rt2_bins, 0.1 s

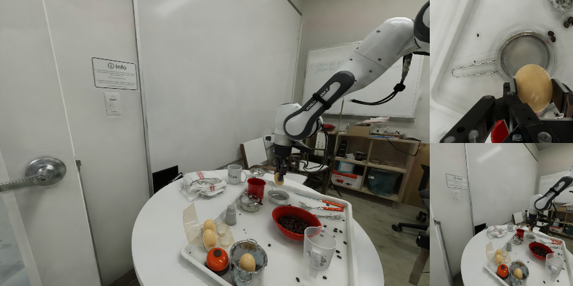R 659 -161 123, 1 -1 -100, -54 84 -1, 43. Camera 411 615 480, 62 -74 -25, -76 -64 2

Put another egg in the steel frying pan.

0 128 127 126 128 128 128 247
